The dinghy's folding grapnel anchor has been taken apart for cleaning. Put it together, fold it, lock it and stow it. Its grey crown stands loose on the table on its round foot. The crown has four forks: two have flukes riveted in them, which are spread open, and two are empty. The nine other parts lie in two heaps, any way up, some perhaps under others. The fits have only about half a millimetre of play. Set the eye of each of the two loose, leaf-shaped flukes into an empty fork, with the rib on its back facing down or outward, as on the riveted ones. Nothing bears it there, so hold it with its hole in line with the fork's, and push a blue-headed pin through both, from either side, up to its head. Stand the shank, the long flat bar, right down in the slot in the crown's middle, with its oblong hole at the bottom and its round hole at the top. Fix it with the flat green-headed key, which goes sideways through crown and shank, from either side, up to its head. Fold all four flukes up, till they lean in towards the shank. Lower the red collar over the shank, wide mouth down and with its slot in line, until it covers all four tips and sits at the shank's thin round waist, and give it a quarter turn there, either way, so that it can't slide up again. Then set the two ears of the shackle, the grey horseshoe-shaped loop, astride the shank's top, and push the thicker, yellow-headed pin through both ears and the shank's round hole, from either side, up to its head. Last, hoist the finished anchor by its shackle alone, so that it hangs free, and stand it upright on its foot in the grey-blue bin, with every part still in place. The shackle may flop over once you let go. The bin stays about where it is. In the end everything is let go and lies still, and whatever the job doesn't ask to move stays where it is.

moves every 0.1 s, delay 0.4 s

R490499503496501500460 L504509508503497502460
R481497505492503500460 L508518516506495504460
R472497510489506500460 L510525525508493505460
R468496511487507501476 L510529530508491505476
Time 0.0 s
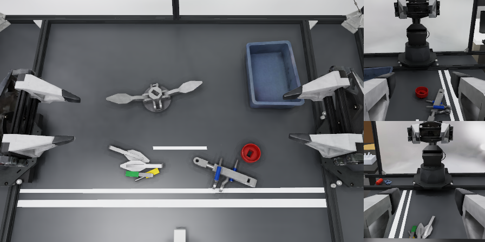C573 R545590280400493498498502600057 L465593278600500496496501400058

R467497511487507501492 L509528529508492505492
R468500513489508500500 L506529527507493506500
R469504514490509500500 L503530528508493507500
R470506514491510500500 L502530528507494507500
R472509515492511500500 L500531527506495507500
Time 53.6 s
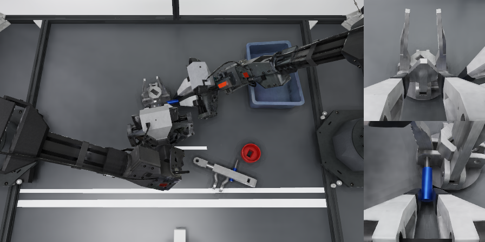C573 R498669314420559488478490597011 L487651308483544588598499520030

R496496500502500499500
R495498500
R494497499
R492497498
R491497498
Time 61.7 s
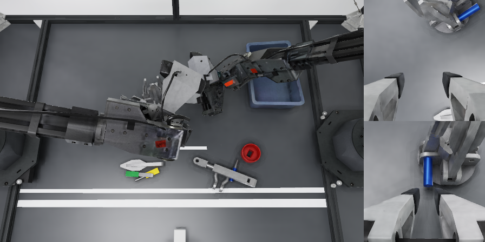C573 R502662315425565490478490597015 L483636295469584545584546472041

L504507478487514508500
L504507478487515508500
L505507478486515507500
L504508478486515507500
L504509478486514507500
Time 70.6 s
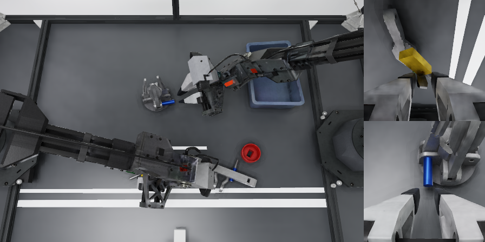C573 R502662315425565490478490597015 L478662263447585503494500400016

L503496499
L501498499
hold
hold
hold
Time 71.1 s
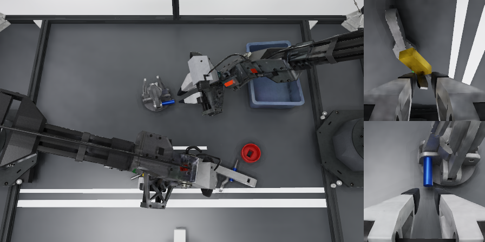C573 R502662315425565490478490597015 L479660263448586503494500400016

hold
L500508500
L500517500
L499517500
L497520501
L494523501500500504490
L493525501500500504490
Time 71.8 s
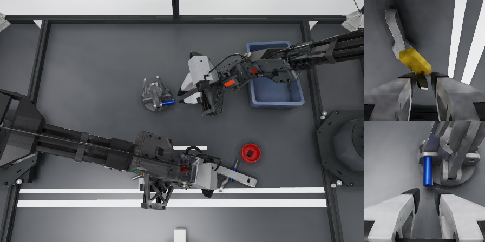C573 R502662315425565490478490597015 L481661263451587503494500400016

L493523501500500504490
L492519502500500504490
L493517502500500504490
L493518502500500504490
L493517502500500504490
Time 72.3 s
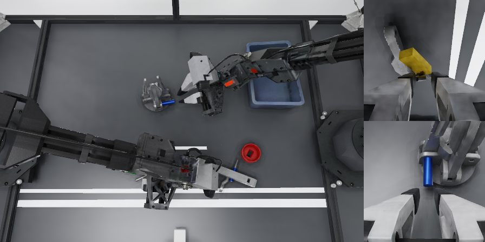C573 R502662315425565490478490597015 L482665263452588503495500400016

L493517502500500504490
L492519502500500504490
L492516501500500504490
L492514502500500504490
L493512502500500504490
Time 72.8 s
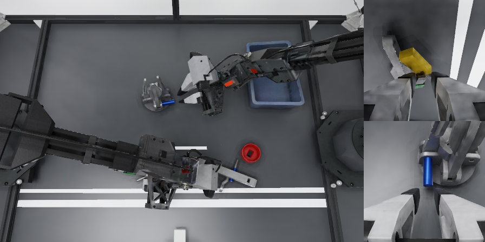C573 R502662315425565490478490597015 L482667263452588503495500400016

L493512502500500504490
L492512501500500504490
L493511502501500503490
L494508502
L497506501
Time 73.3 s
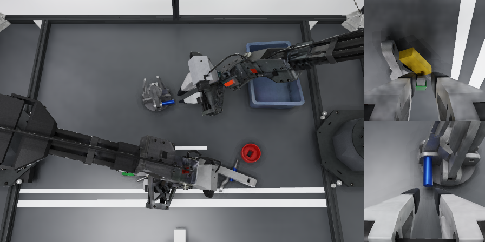C573 R502662315425565490478490597015 L482669263452588503495500400016

L498503500
hold
hold
hold
R500500500500500499520 L500500500500500500514
